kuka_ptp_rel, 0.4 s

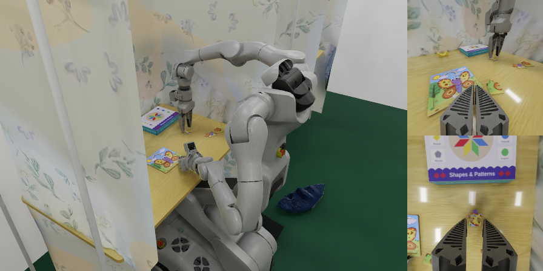R joints 11 -14 -138 -37 160 -67 -26, 583 -212 34, 0 0 -100, 1 -100 0, 49. L joints 112 28 22 -134 -14 36 5, 439 9 20, 75 -44 -49, -51 -86 -1, 4. Camera -419 1022 1061, 48 -67 -56, -81 -58 0

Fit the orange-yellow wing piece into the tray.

R: PTP_REL {A1 0.20, A2 -0.18, A3 -0.03, A4 -0.68, A5 0.28, A6 0.35, A7 -0.31}
R: GRIP(49.6)
L: GRIP(4.4)
